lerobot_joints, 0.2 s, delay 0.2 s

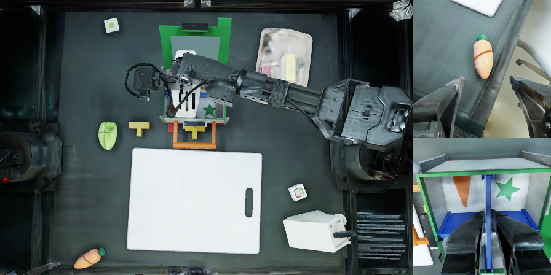R joints -19 32 -22 2 74 -17, 159 23 88, 0 8 -100, 100 -2 0, 7. L joints -90 15 23 39 79 -135, -301 338 75, 32 -63 -71, -89 -45 0, 58. Camera -4 -6 856, 7 -2 -100, 0 -100 2
{"right_j1.pos": -19.2, "right_j2.pos": 32.5, "right_j3.pos": -21.6, "right_j4.pos": 1.7, "right_j5.pos": 74.3, "right_j6.pos": -17.3, "right_grip.pos": 12, "left_j1.pos": -90.0, "left_j2.pos": 15.2, "left_j3.pos": 22.9, "left_j4.pos": 39.2, "left_j5.pos": 79.4, "left_j6.pos": -134.7, "left_grip.pos": 93}

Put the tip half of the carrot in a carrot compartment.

{"right_j1.pos": -19.2, "right_j2.pos": 32.3, "right_j3.pos": -21.1, "right_j4.pos": 1.7, "right_j5.pos": 74.0, "right_j6.pos": -17.4, "right_grip.pos": 32, "left_j1.pos": -85.9, "left_j2.pos": 19.7, "left_j3.pos": 27.6, "left_j4.pos": 42.8, "left_j5.pos": 70.7, "left_j6.pos": -138.9, "left_grip.pos": 93}
